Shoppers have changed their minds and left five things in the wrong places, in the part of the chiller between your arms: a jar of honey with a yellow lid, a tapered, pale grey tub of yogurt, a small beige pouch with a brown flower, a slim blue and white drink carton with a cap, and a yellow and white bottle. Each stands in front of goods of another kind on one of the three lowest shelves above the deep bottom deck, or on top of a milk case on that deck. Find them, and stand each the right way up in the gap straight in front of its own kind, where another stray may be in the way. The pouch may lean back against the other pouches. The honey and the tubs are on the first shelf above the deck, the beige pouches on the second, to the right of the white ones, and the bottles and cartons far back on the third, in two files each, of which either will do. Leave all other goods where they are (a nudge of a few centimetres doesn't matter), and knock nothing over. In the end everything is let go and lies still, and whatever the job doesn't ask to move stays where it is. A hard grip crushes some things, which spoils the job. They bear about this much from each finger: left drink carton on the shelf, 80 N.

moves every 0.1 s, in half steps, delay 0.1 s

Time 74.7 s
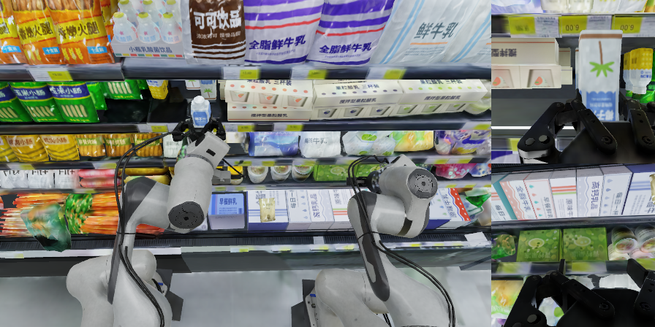C558 R606715368504588548400503504087e581670220 L470649386498526597400500498049e428684228

L498504498
L498506500
L498504500
L498504502
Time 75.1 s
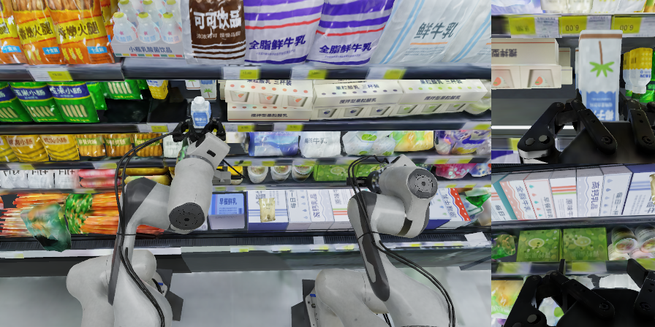C558 R606715368504588548400503504087e581670220 L469649386498526597400500498049e428685228

hold
hold
hold
hold
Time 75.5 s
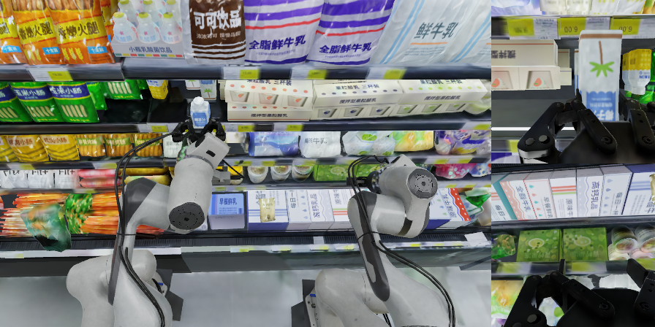C558 R606715368504588548400503504087e581670220 L469650386498526597400500498049e429684228

hold
L502500519
L500500537
L500500562
L502500582
L502498599
L505496604
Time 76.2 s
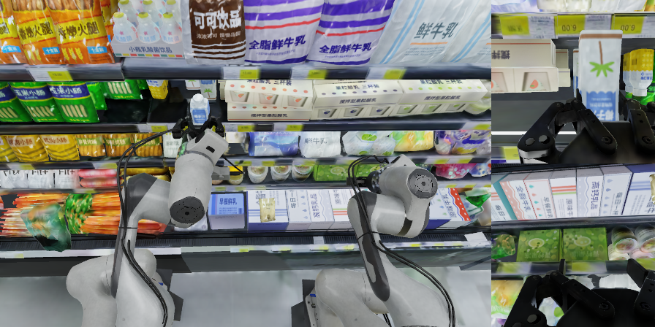C558 R606715368504588548400503504087e581670220 L468651393497525597400500497049e431681231

L509492605
L514488602
L515484577
L516482571
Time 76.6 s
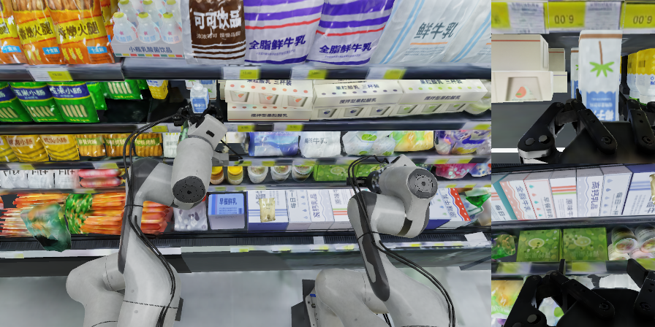C558 R606715368504588548400503504087e581670220 L467653405496526597400500496049e435675239

L516482565
L514482563
L512484554
L511488550
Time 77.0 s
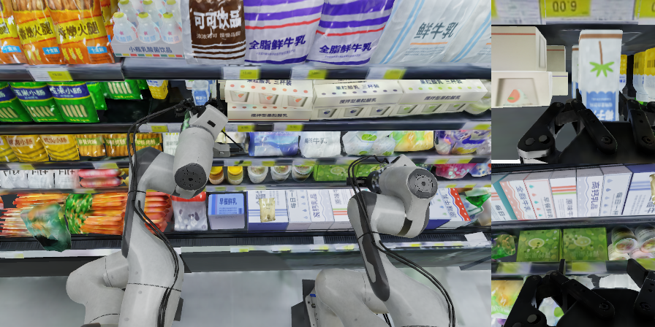C558 R606715368504588548400503504087e581670220 L467653411497526596400500497049e437671244

L511490543
L511492540
L510492537
L511496533
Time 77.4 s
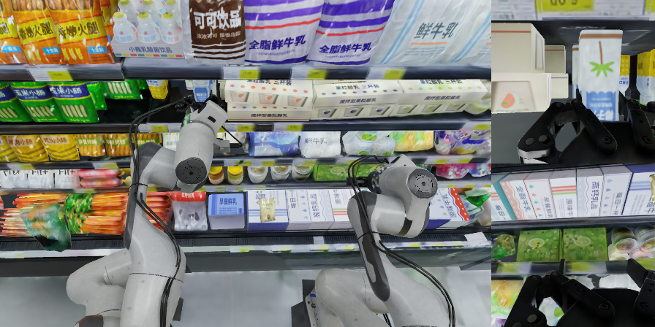C558 R606715368504588548400503504087e581670220 L468654414497526597400500497049e438669247

L510502529
L509506525
L509506523
L508506520
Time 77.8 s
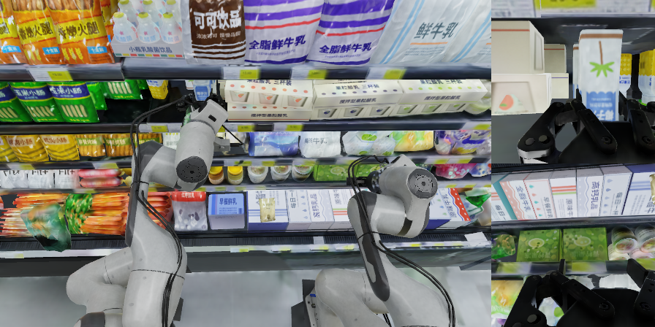C558 R606715368504588548400503504087e581670220 L468653415497525597400500497049e439669248

L508506520
L508506520
L508506520
L508506520
L506506520
L507506516
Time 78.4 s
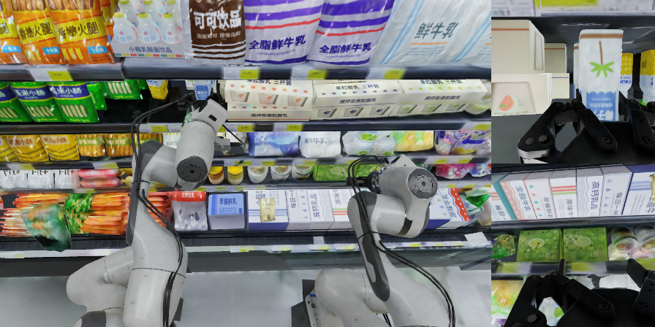C558 R606715368504588548400503504087e581670220 L468653417498524597400500498049e439668249

L504506511
L503506505
L502506500
L500506498
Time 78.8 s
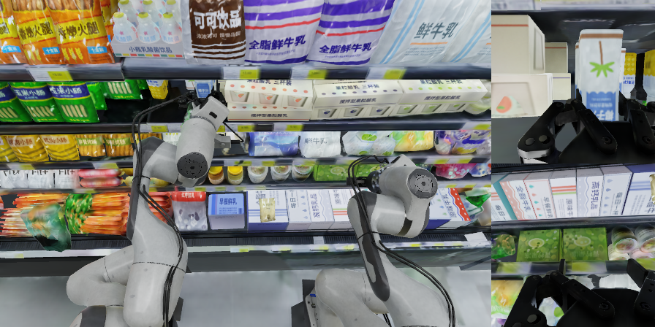C558 R606715368504588548400503504087e581670220 L469653418498525597400500498049e439667251

L501506496
L501506496
L501506496
L501506496
L499506496
L499506496
L499506496
L499506496498500502517
L499506496498500502517
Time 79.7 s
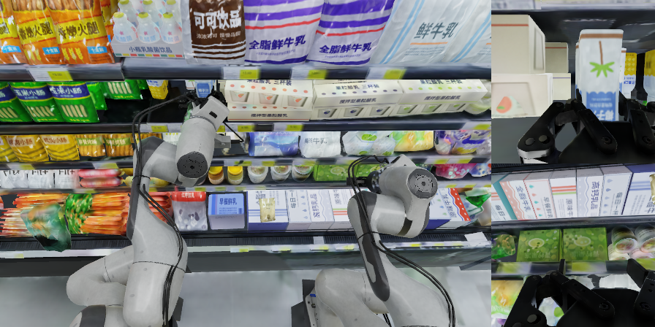C558 R606715368504588548400503504087e581670220 L469653418498525597400500498049e439667251

L499506494498500502517
L499498494500500500510
L496488483
L495486470
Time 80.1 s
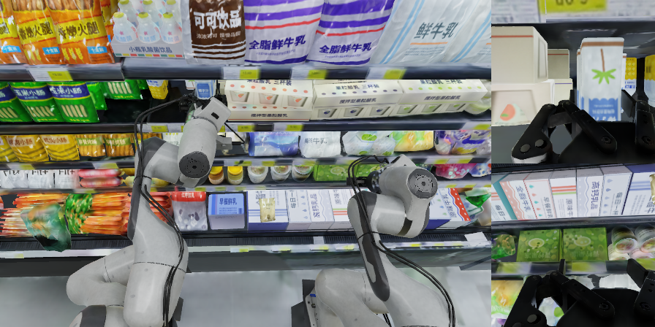C558 R606715368504588548400503504087e581670220 L470656418498527596400499498066e438667250

L492486455
L490486444
L487486429
L486484419506498499500
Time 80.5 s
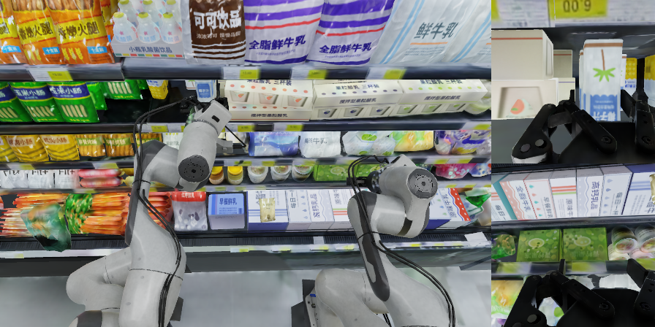C558 R606715368504588548400503504087e581670220 L471655413499528596400499500065e436669246

L485482404506496499500
L483482394506496499500
L480482397505496497500
L485492396505496497500
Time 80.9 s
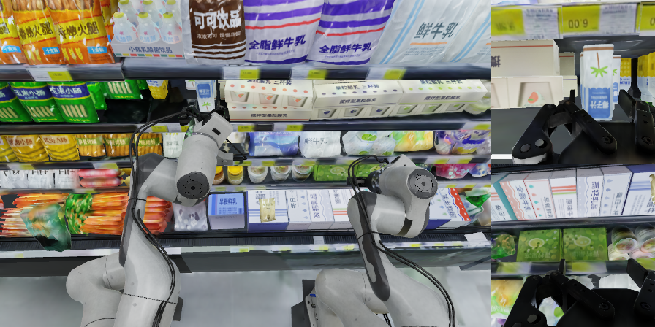C558 R606715368504588548400503504087e581670220 L472654400500528596400498500065e432675237

L487502396505494495500
L498528411505494495500
L507548426503494495500
L503542451505494495500
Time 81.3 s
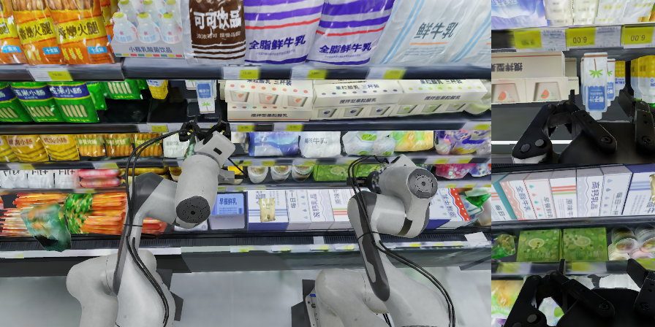C558 R606715368504588548400503504087e581670220 L474657387500529596400497500065e428683229

L507554469503492495500
L513562480503492495500
L521574482503494495500
L513554487504494493500
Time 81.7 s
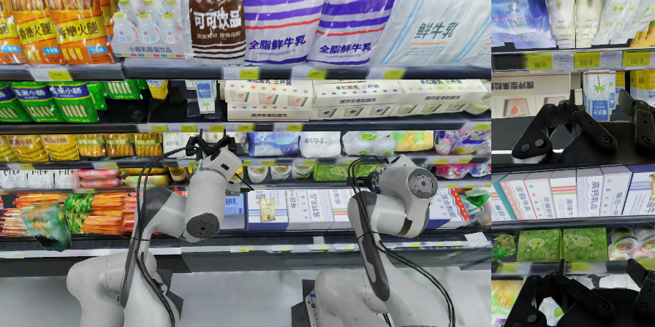C558 R606715368504588548400503504087e581670220 L478667384498530595400497499065e428689225

L514554485504494493500
L518556484504496493500
L524568483504496493500
L518550486506496493500
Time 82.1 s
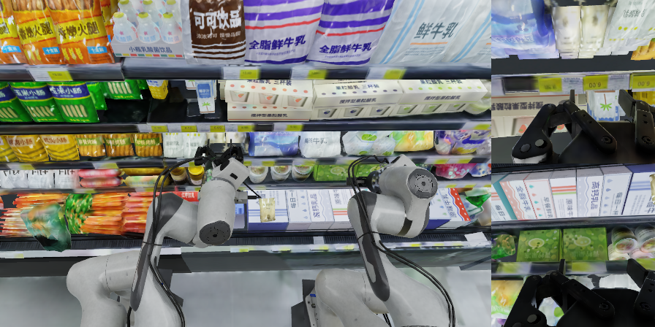C558 R606715368504588548400503504087e581670220 L483678382497532595400497498065e429692224

L518552486506496493500
L520554486506496493500
L524566485506496493500
L517548489506496493500
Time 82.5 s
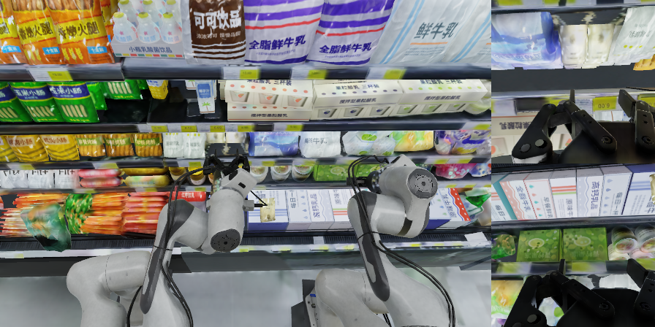C558 R606715368504588548400503504087e581670220 L487688380496534594400497497065e430695223

L517550489508496494500
L519552488506496493500
L525564487506496493500
L516546491508496494500
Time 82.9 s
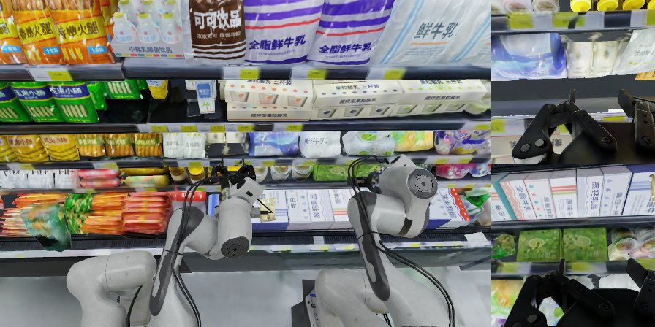C558 R606715368504588548400503504087e581670220 L492699378496535593400497497065e431698222

L518548492508496494500
L520550492508496494500
L527562492506496493500
L519542496508496494500
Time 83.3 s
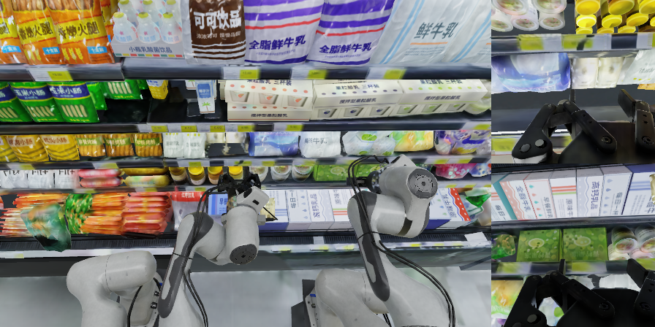C558 R606715368504588548400503504087e581670220 L496710376495537593400497496065e432701222

L523544497508496494500
L527546498508496494500e520532501
L535558498506496493500e524534501
L531540501508496494500
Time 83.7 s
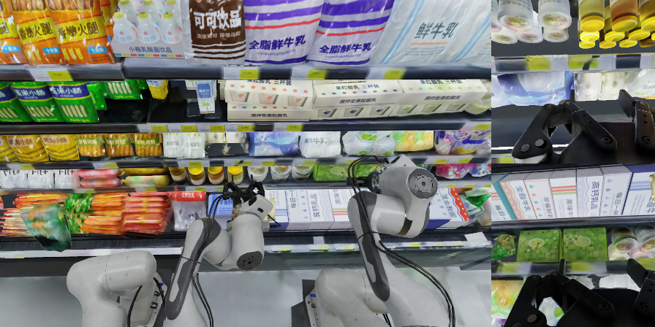C558 R606715368504588548400503504087e581670220 L500720374494537593400497495065e433703221

L534544504506496493500
L536548504506496493500
L542560504506496493500
L534544506506496493500
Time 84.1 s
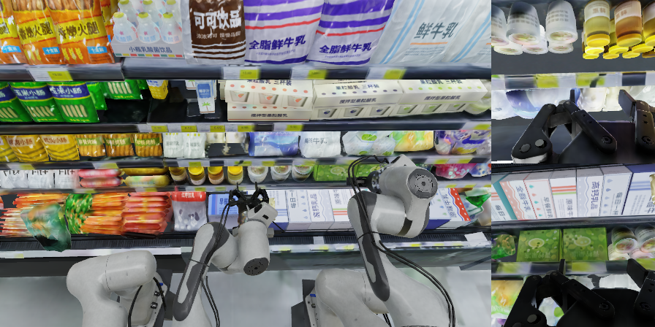C558 R606715368504588548400503504087e581670220 L504730372494539592400497495065e434705222

L536546506506494493500
L537548507506494493500
L542562504506494493500e536538512
L533544508507494495500e533532510
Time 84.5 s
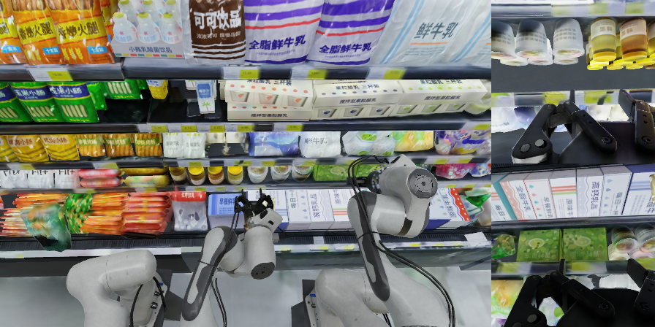C558 R606715368504588548400503504087e581670220 L509740370494540591400497494065e437708222

L533548508507494495500
L535550508507494495500
L542562505505496495500
L535544508507496495500
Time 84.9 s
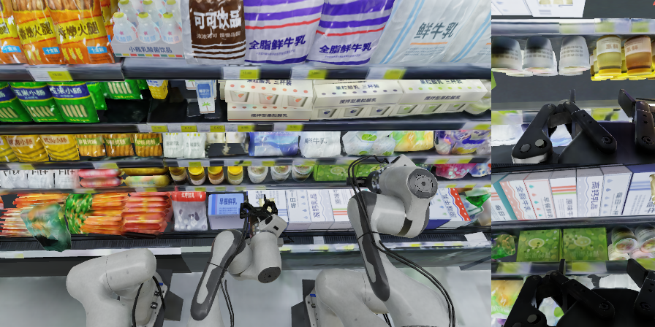C558 R606715368504588548400503504087e581670220 L514751368493542591400498493065e440710224

L537548510507496495500
L539554511507494495500
L543566508505494495500
L537550510507494495500e535538516
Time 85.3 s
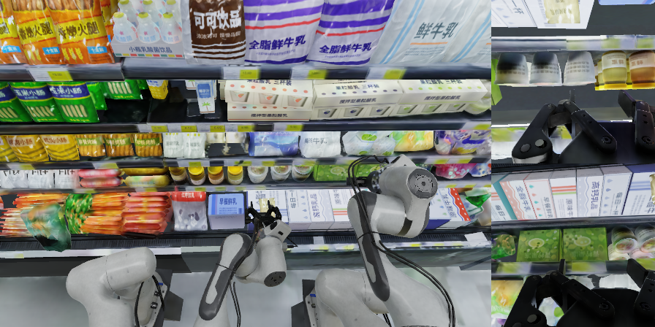C558 R606715368504588548400503504087e581670220 L518761366492543590400497493065e443712225

L536554512507496495500e535540518
L536558512507496495500
L541568509505496495500
L534550512507496495500
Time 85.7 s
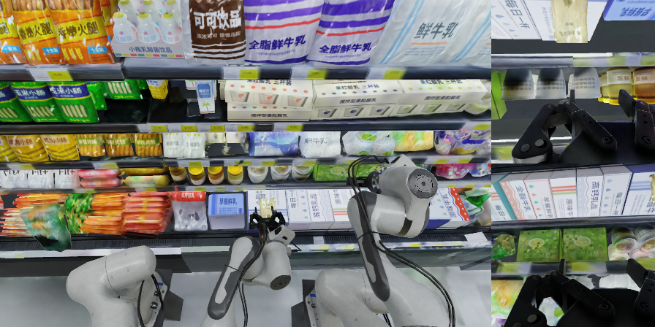C558 R606715368504588548400503504087e581670220 L523771365492544589400498492065e447716227

L532554513507496495500
L532562513507496495500e534544522
L534576512507496495500e535546525
L527558516507496497500
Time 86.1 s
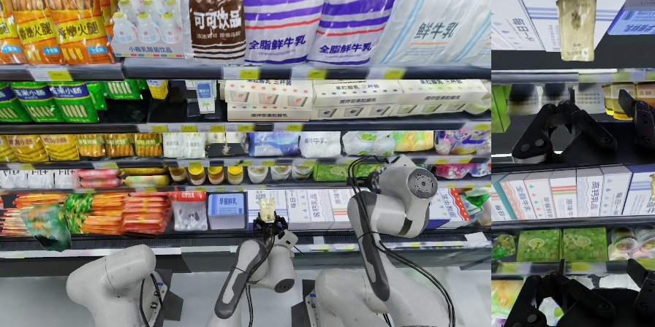C558 R606715368504588548400503504087e581670220 L526782363491545589400498491065e450719229

L525560518507496497500
L523566517507498495500
L524576514509498496500
L521560515509498496500e526540522
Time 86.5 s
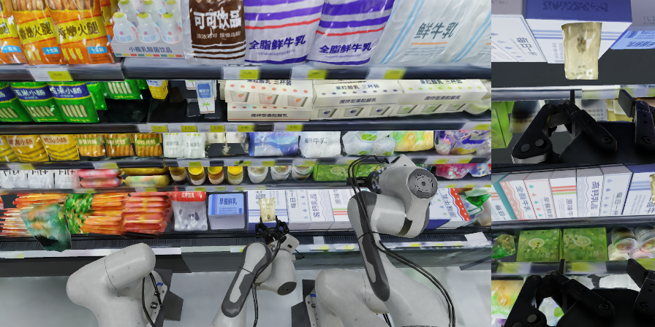C558 R606715368504588548400503504087e581670220 L528792362490546588401498490065e453722231

L518556519509498496500e526536522
L516550520509498496500
L516546520507498495500
L514540520507500495500
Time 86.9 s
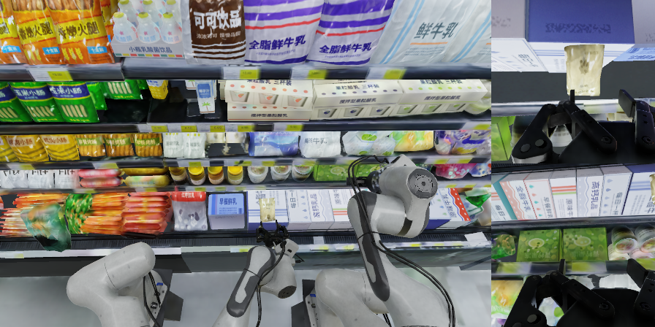C558 R606715368504588548400503504087e581670220 L529801361490545589401498490065e455725233

L514534522507500495500e522520521
L512526521507500495500e522512521
L514522522507500495500
L514520520503500495500
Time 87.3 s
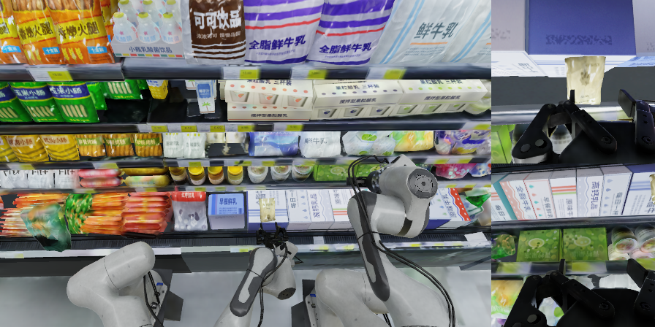C558 R606715368504588548400503504087e581670220 L530806361489543589401497489065e456727234

L512520519
L511520517
L511522517503500495500e520502521
L510516519505500495500e518502519
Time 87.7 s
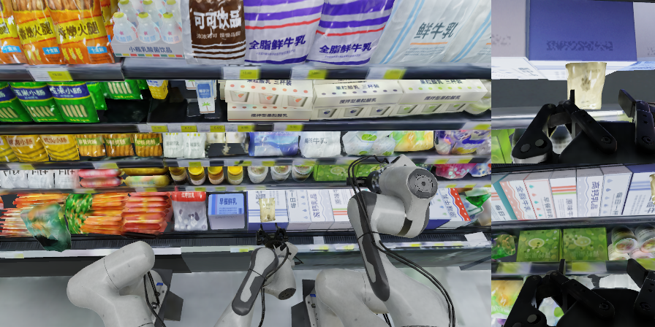C558 R606715368504588548400503504087e581670220 L530808361489544589401497489065e457727235

L510512519
L511508517
L511504517
L509504516
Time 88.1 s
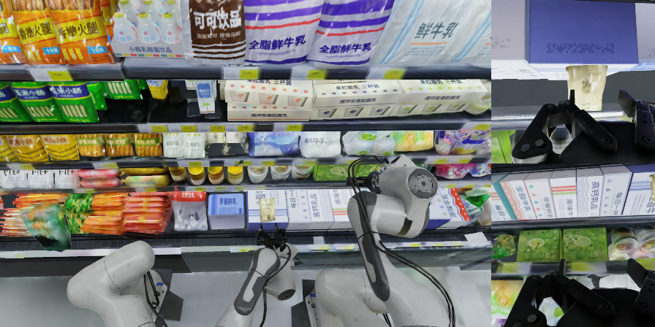C558 R606715368504588548400503504087e581670220 L530809362489542590401498489065e458727236

L507504514
L506504510
L503504505
L502502498
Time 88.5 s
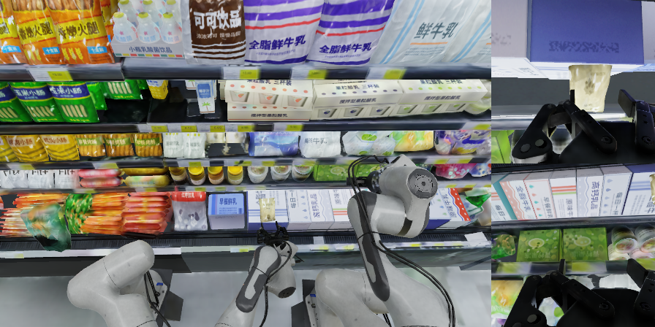C558 R606715368504588548400503504087e581670220 L531810364490542590401500489065e459727237

hold
hold
hold
hold
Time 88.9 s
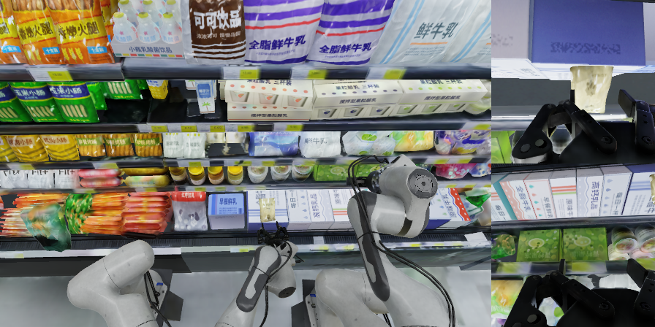C558 R606715368504588548400503504087e581670220 L532810363490542590401500489065e460727237

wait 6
L498498502
L496498501
L496498501
L497506512500496502523
L499512522500490502523
L497514540500490502520
L498516553500490500510
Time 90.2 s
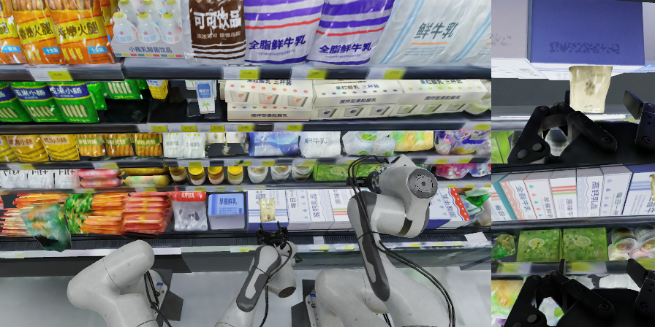C558 R606715368504588548400503504087e581670220 L530810365488542590401500487087e461728239

L500514564500494500500e540500548
L501514566e540500550
L504514564
L503514558
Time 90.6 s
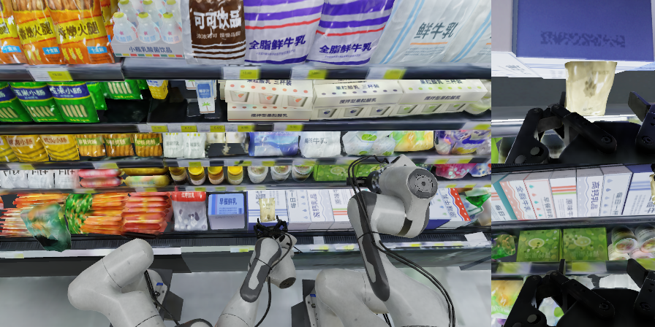C558 R606715368504588548400503504087e581670220 L529811374485541590401499484088e464728243

L507512541
L508510535
L509510531
L509510531e521492532
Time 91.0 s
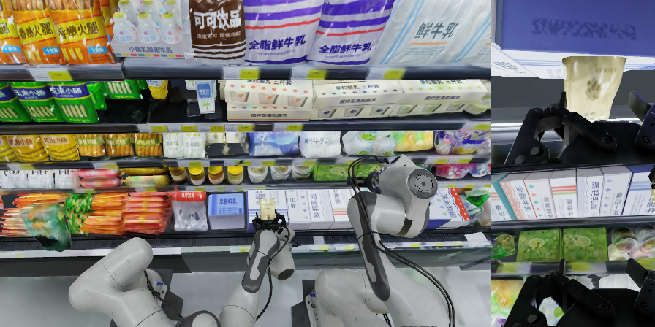C558 R606715368504588548400503504087e581670220 L527811380485542590401500484088e467727247

L509510531e521490534
L507510530
L506510526
L507510524
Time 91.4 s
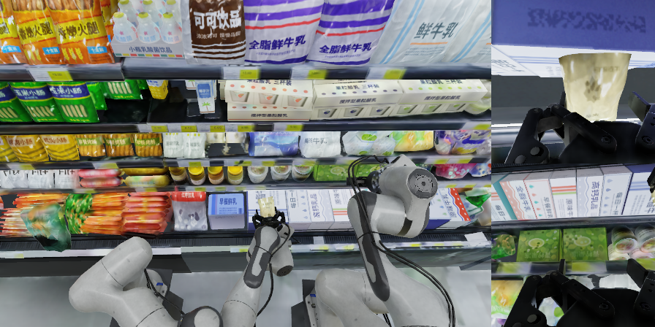C558 R606715368504588548400503504087e581670220 L527811384486541590401499485088e469727250

L505512524
L506512518
L507512514e515488524
L508510510e514488522
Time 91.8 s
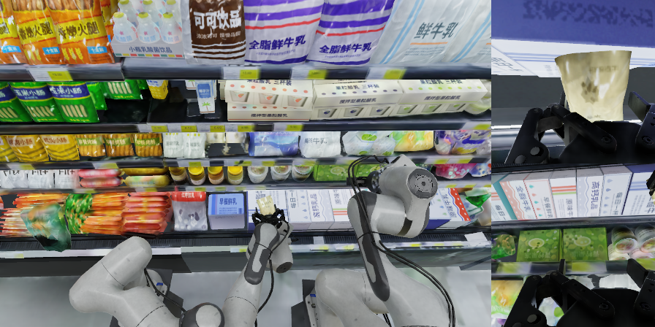C558 R606715368504588548400503504087e581670220 L527811386486541590401499485088e470727251

L509510506
L509510504
L509510504
L507510504
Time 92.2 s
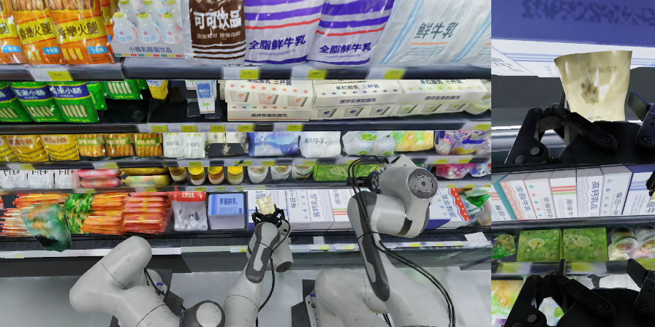C558 R606715368504588548400503504087e581670220 L527811386486541590401499485088e471726252

L505506503
L503504503
hold
hold
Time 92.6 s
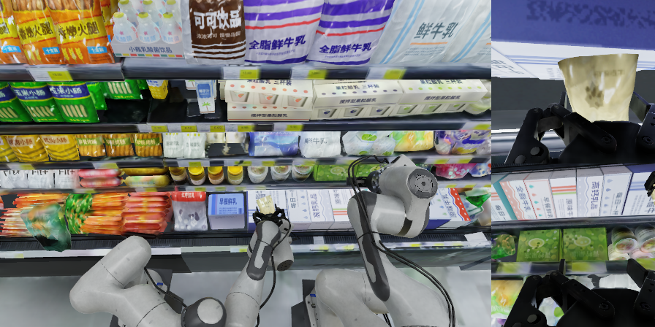C558 R606715368504588548400503504087e581670220 L528812387486543589401500484088e471725254

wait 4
L498498500500494500500
L496498499500488500500
L496498499500482500500
L494498499500478502500
L494500499500474502500
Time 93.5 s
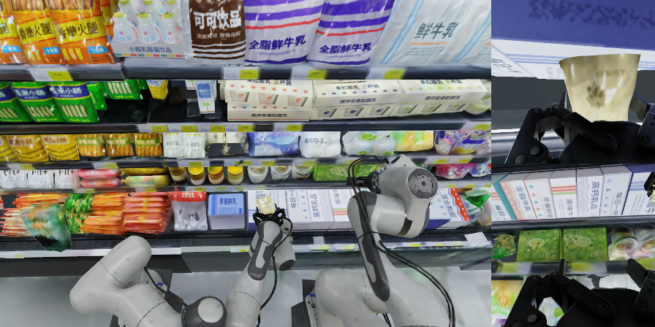C558 R606715368504588548400503504087e581670220 L528812387481542589402500480088e472725255

L494504499498474500500
L494506499498472500500e518490537
L494508499498472500500e518490539
L495506497498474500500
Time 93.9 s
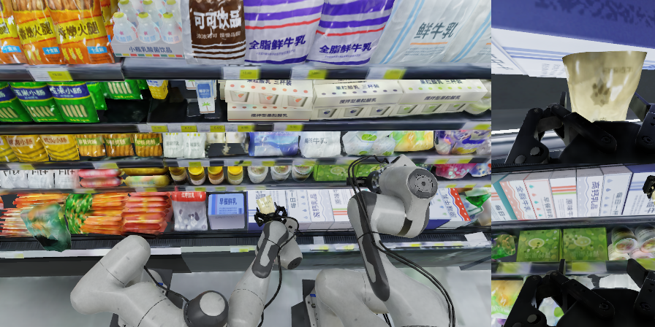C558 R606715368504588548400503504087e581670220 L527812387471541586405500468088e474724259

L497504497498478500500
L497502497498484502500
L497504495498490502500
L495504493498492502500
